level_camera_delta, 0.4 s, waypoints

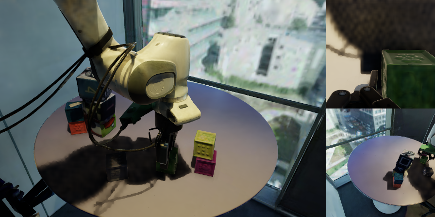R 24 408 433, 1 100 0, 27 0 96, 74. Camera 439, 1 49 87, 100 -3 0

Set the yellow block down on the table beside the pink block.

R526402500500500501514
